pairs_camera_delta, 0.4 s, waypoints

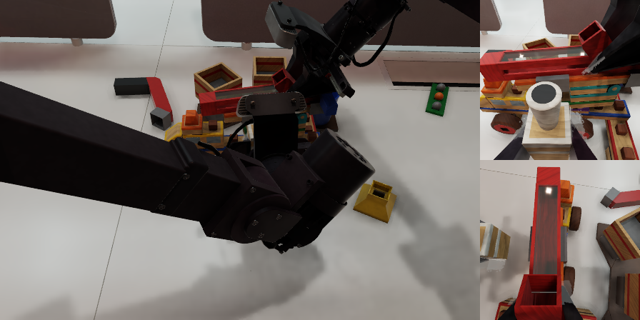R 69 -100 602, -64 60 48, -17 -72 67, 24. L 28 -22 562, -13 -45 88, 99 -7 11, 31. Camera 533, 2 -68 -74

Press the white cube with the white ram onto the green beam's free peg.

R: position x=+6 y=-1 z=-1 rotation rx=-0.6 ry=-3.6 rz=+7.4 grip=-24 | L: position x=+0 y=+0 z=+0 grip=-31
